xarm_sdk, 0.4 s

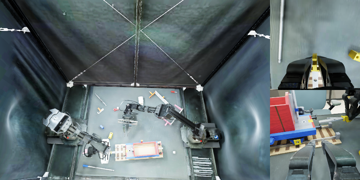R -23 57 73, -99 8 -13, 9 100 -1, 11. L -148 184 64, -3 5 -100, 100 7 -3, 8. Camera -229 15 1235, 45 -1 -89, 2 -100 2
right.set_servo_cartesian([-23.4, 57.1, 73.4, -173.8, -82.4, 168.9])
right.set_gripper_position(147)
left.set_servo_cartesian([-147.7, 184.0, 63.6, -178.5, -2.8, 94.1])
left.set_gripper_position(106)

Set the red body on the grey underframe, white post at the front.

right.set_servo_cartesian([-22.6, 60.1, 84.1, -187.4, -82.6, 182.4])
right.set_gripper_position(141)
left.set_servo_cartesian([-145.5, 173.1, 63.4, -176.7, -0.3, 94.7])
left.set_gripper_position(0)
